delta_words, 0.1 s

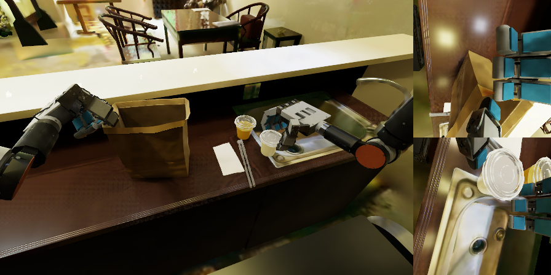R 271 502 551, -3 100 4, -6 4 -100, 68, tips -99 -50 144, -127 -151 145, -86 -148 140, -58 -161 136. L -265 342 441, 48 86 15, -71 28 65, 0, tips -102 77 128, -78 80 105, -49 89 93, -25 104 82. Base. Head -18 42. Camera 583, 0 67 75, 100 0 0

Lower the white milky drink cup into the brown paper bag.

R right 2 up 18 away 21 tipaway 3 cw 1 tipright 1 close 1t500500500i500500500r500500500 Lt500500500i500500500 E500500
